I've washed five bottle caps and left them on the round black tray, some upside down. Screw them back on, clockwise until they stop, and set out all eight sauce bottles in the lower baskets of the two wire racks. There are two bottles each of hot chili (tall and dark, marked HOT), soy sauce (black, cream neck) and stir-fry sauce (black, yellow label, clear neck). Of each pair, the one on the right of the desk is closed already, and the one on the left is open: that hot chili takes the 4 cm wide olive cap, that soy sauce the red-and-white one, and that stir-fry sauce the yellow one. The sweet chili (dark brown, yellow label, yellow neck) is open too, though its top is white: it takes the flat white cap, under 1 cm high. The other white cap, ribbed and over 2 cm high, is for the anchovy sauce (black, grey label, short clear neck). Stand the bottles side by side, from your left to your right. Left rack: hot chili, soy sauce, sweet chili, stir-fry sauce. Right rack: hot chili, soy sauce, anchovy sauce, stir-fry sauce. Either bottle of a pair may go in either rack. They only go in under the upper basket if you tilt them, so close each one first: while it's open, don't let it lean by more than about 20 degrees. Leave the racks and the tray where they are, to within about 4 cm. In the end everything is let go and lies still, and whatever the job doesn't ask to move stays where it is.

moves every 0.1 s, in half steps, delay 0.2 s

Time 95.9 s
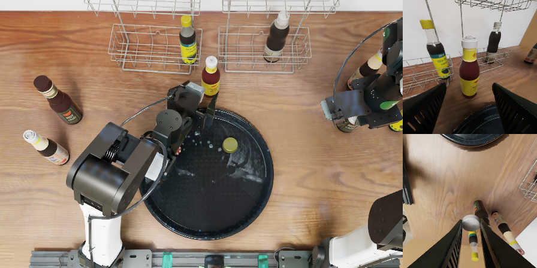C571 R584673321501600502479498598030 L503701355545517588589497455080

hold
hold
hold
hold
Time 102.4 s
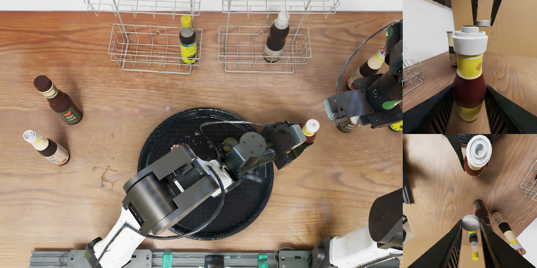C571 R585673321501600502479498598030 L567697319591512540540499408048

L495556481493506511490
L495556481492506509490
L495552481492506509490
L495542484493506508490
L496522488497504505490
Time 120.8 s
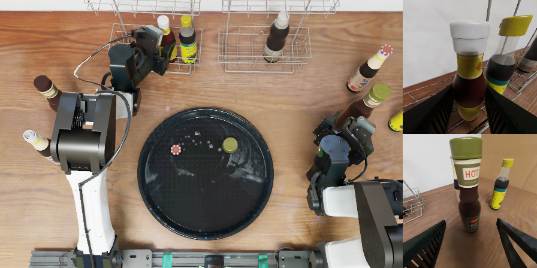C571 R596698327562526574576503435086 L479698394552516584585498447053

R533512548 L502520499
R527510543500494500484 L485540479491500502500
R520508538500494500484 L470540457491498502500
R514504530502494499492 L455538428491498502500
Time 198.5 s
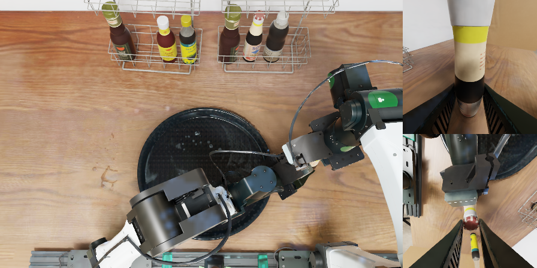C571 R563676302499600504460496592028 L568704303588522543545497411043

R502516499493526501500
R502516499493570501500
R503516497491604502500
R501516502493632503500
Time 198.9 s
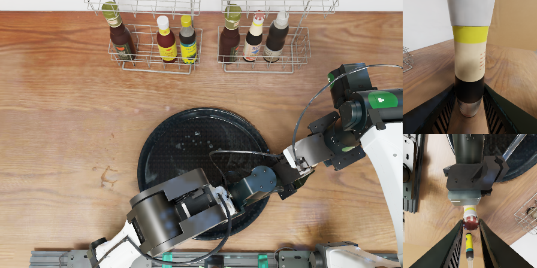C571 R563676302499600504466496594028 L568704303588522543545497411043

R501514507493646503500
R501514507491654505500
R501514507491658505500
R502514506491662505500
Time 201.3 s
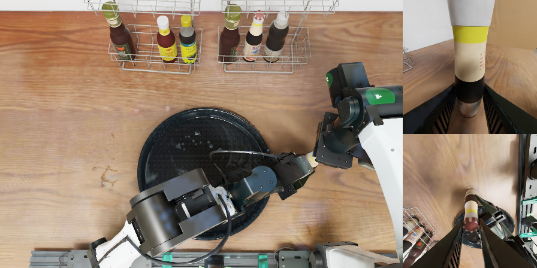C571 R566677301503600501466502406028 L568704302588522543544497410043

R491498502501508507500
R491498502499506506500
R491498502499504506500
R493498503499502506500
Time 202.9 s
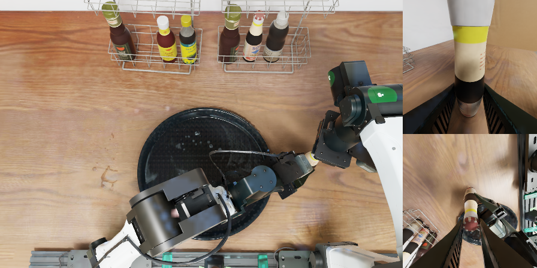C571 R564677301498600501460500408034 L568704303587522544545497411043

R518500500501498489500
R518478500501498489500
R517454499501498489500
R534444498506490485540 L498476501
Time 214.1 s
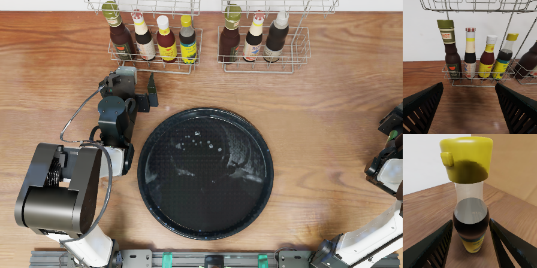C571 R638702336558529576579503439062 L458693362508521597600497492091

L498504501
hold
hold
R500498500500500500460
R500498500500500500460
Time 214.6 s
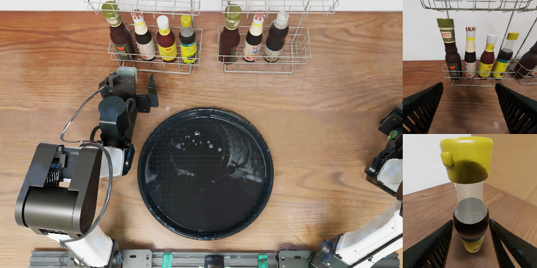C571 R638702336558529576579503439051 L458693362508521597600497493091

R498498501500498500460
R498498501500498500460
R498474501500498500460
R497450503
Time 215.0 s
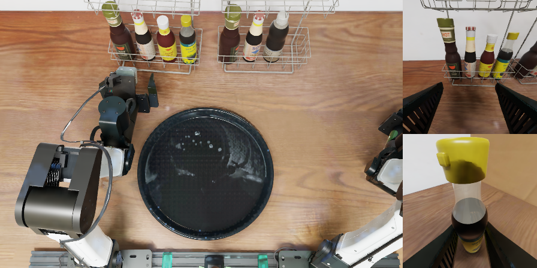C571 R639702336558529576579503439041 L458693362508522597600497493091

R496406501
R497364503506496495490
R494346512517492489490
R495332525529486482490
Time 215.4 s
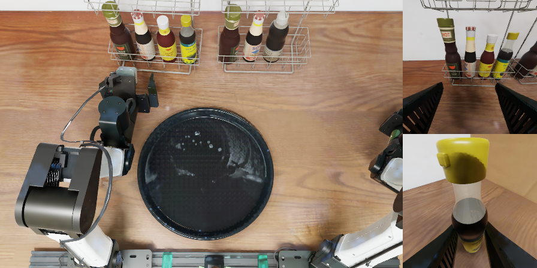C571 R637701333555541572579502438041 L458693362508522597600497493091

R465358533532470479490
R431394533529454482490
R382422539526438481490
R341440536525428483490
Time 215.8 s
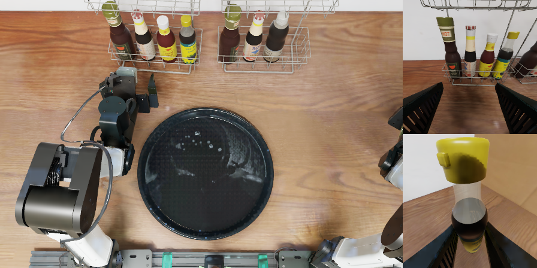C571 R634685337551531581584504446041 L458694362508522597600497493091

R310452539523420484490
R300454539525418483490
R302452535525420483490
R306456531525422483490
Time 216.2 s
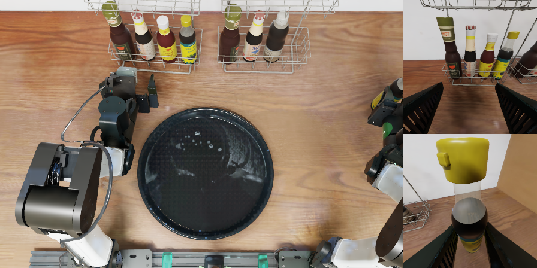C571 R606682344516519597599503483041 L458694362508522597600497493091

R323464530523426484490
R342476531521430485490
R376484541516444487490
R403470555517454489490
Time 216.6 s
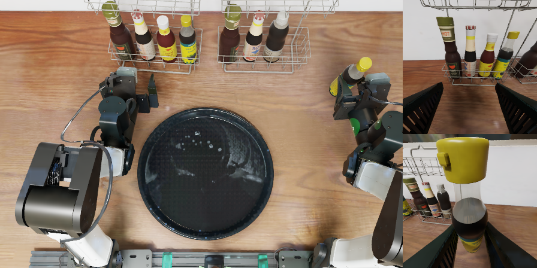C571 R583679349484510598599499516041 L458694362508522597600497493091

R439450558520470489490
R459448551521482491490
R476454530518490493490
R483464517513494494490
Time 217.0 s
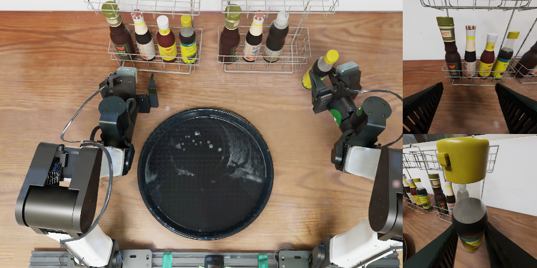C571 R572681358467509594594496533041 L458694362508522597600497493091

R489462509513496494490
R491458508513496494490
R491458508513496494490
R492458509513496494490
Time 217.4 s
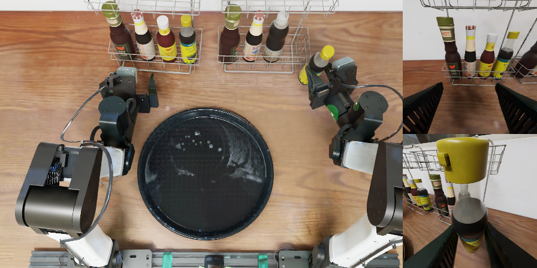C571 R571681359467509594594497534041 L458694362508522597600497493091

R492462506513496494490
R494470502510498497490
R496476498509498498490
R496480498506498498490
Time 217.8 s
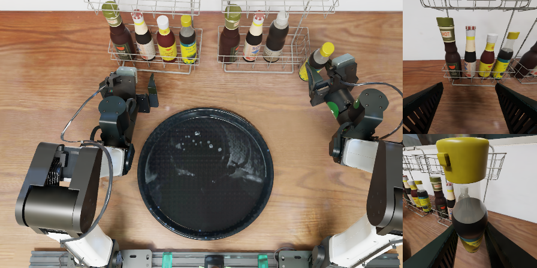C571 R570679360466507594594494534041 L458694362508522597600497493091

R499482498
R499486498
R500492500
hold
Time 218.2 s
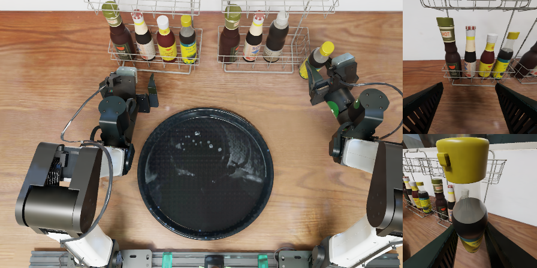C571 R570676360465505594593492535041 L458694362508522597600497493091

hold
hold
R494500512506500501490
R489498524511500501490
R492508550518500500490
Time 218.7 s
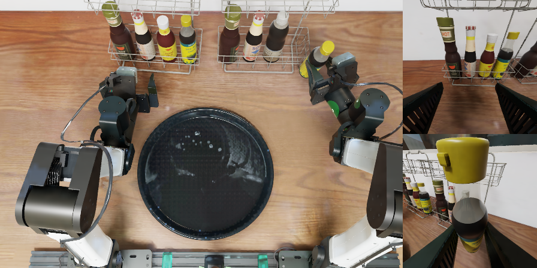C571 R569673360465500594593489535041 L458694362508522597600497493091

R501536571515502503490
R509560568507504505490
R511562558501506507490
R511556548501506507490
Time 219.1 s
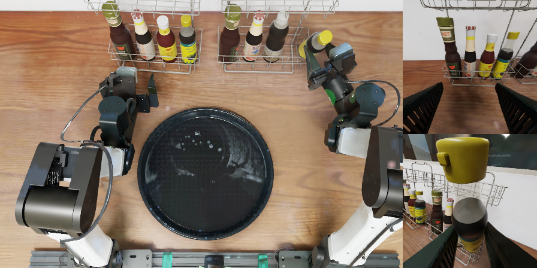C571 R568672370462487591592481535041 L458694362508522597600497493091

R511552545502506506490
R513564541498508507490
R512576537495508507490
R511582532492508509490
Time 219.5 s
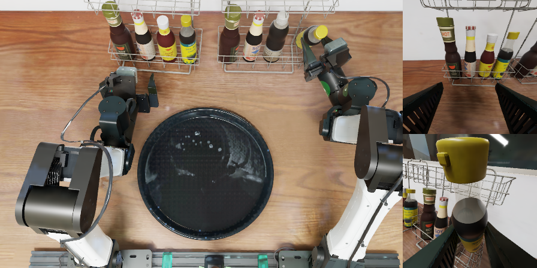C571 R568674376461481590591478535041 L458694362508522597600497493091

R511582530489508509490
R513582528481508508490
R513580528475508507490
R512564531468508508490
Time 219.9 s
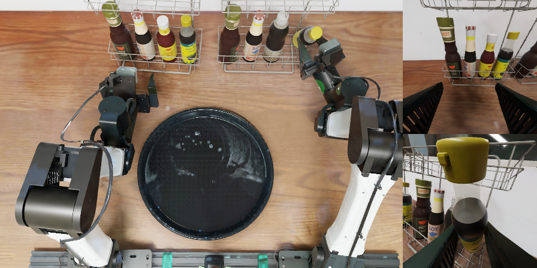C571 R568682380461481590591479535041 L458694362508522597600497493091

R511552530462508507490
R510542525461508506490
R509516521467508504490
R508488522474506500490
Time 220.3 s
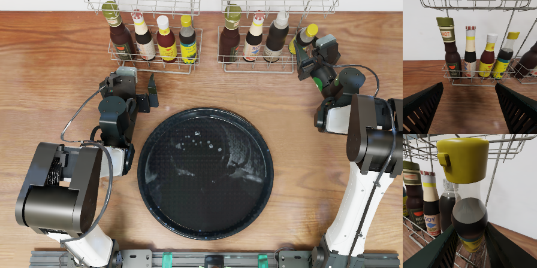C571 R568694385462502592592492538041 L458694362508522597600497493091

R506476523477506498490
R506482521482506497490
R505494516483504498490
R504510512483504498490
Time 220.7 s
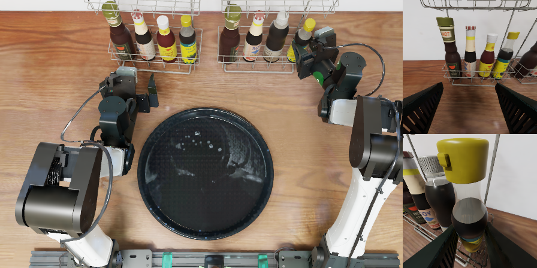C571 R569695388463519591593500538041 L458694362508522597600497493091

R505518509483504498490
R503508507492504499490
R502500506
hold
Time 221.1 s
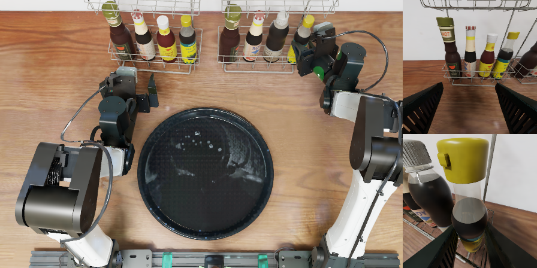C571 R570698389464528589593503537041 L458694362508522597600497493091

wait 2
R501504502497502500515
R500506500497502500515
R500504500499502498513
R499522493493502501500
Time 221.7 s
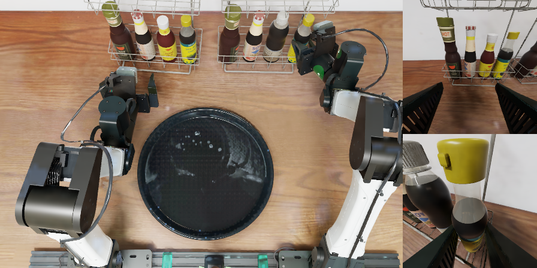C571 R570695391464526590593502536054 L458694362508522597600497493091

R509536467490500500500
R519536444490500500500
R530534414490500500500
R540530398490500500500
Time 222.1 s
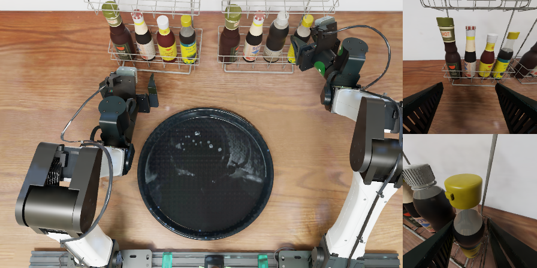C571 R569694389464525590593501537054 L458694362508522597600497493091

R548526397491500502537
R541524402491498502537
R535514400491496502518
R534504393490496503500
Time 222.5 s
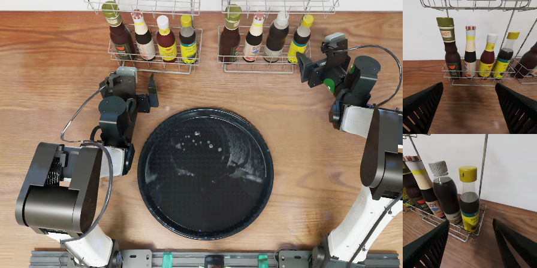C571 R576693373466526591594500535091 L458694362508522597600497493091

R530500406491496502500
R521506424491496502500
R507526448490494503500
R501542463487494506500
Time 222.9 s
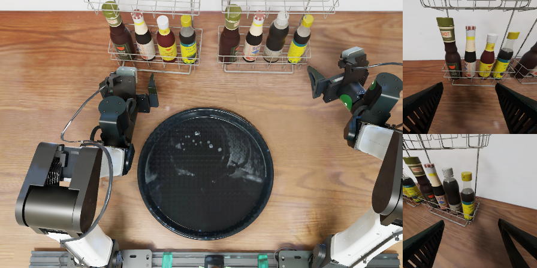C571 R581686363467525591594498534091 L458694362508522597600497493091

R500546472487496506500
R501548473485498507500
R503546475485498507500
R503546475487500506500
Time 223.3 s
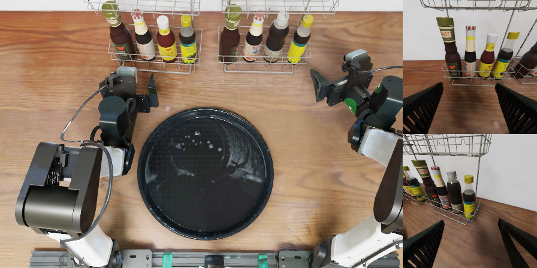C571 R581686361465524591593498536091 L458694362508522597600497493091

R502536480491500505500
R498524488493500503500
R500514497
R502510499
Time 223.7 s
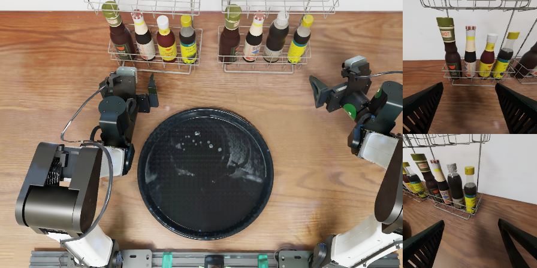C571 R581690358465528589593501536091 L458694362508522597600497493091

R502510499
R502510499
R500510500
R500510500
R500506500
hold
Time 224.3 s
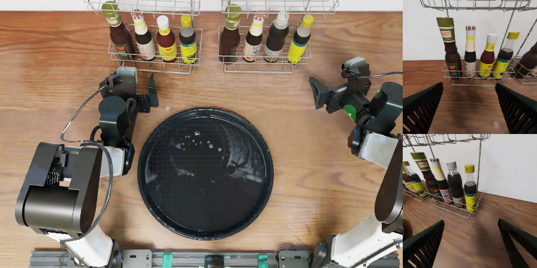C571 R581691358465529589593502536091 L458694362508522597600497493091

hold
hold
hold
hold
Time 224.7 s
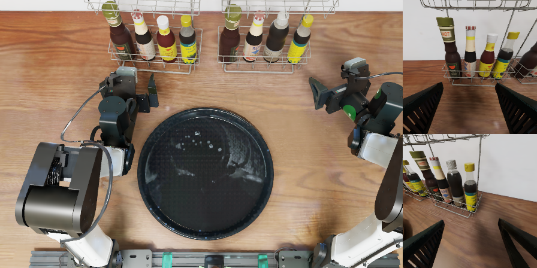C571 R581691358465529589593503536091 L458694362508522597600497493091

hold
hold
hold
hold
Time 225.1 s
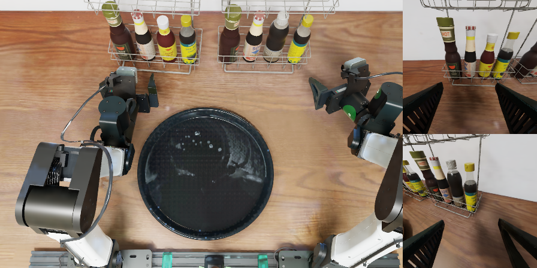C571 R581691358465529589593503536091 L458694362508522597600497493091

hold
hold
hold
hold
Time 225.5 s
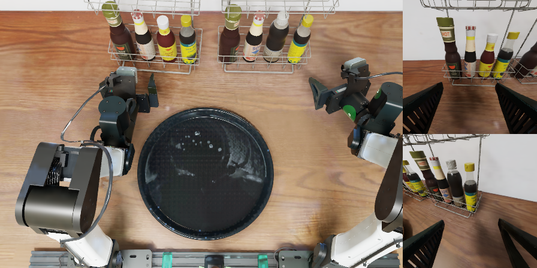C571 R581691358465529589593503536091 L458694362508522597600497493091

done
